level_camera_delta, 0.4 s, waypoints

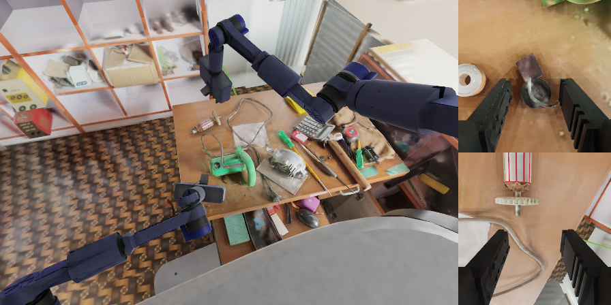R -55 600 672, -7 97 23, -55 -23 80, 34. L -81 746 338, 6 87 49, 99 0 -11, 31. Base. Head -22 56. Camera 765, 0 83 56, 100 0 0

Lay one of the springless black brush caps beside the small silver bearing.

R500500500500500500499 L497479491500500500501 B500500500 E500500
